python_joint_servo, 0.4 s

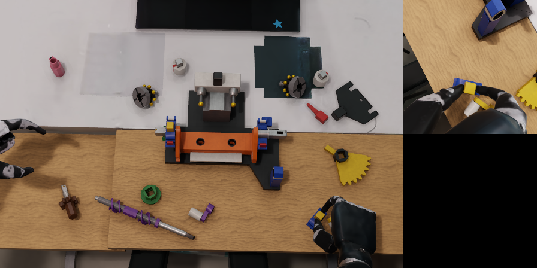R joints -7 -3 -8 -38 -82 14 69, 364 -211 62, 28 40 -87, 91 -40 11, 13, tips 10 95 161, 10 135 175, -5 101 117, -19 108 113, -38 117 111. L joints -33 84 -49 -5 -43 -11 -11, 400 315 183, -6 -82 -57, 98 -17 13, 59, tips 9 93 160, 11 171 162, 26 112 111, 34 109 111, 57 108 108. Camera 119 -9 1117, 35 3 -94, 10 -100 0
right.servo_j([-0.123, -0.049, -0.140, -0.667, -1.429, 0.239, 1.207])
right.gripper.move(0.013)
right.move_thumb(0.010, 0.095, 0.161)
right.move_index(0.010, 0.135, 0.175)
right.move_middle(-0.005, 0.101, 0.117)
right.move_ring(-0.019, 0.108, 0.113)
right.move_little(-0.038, 0.117, 0.111)
left.servo_j([-0.569, 1.459, -0.857, -0.080, -0.750, -0.196, -0.186])
left.gripper.move(0.059)
left.move_thumb(0.009, 0.093, 0.160)
left.move_index(0.011, 0.171, 0.162)
left.move_middle(0.026, 0.112, 0.111)
left.move_ring(0.034, 0.109, 0.111)
left.move_little(0.057, 0.108, 0.108)

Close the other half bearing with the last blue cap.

right.servo_j([-0.337, -0.230, -0.141, -0.451, -1.138, 0.082, 1.130])
right.gripper.move(0.000)
left.gripper.move(0.064)
left.move_thumb(0.009, 0.094, 0.160)
left.move_middle(0.026, 0.113, 0.111)
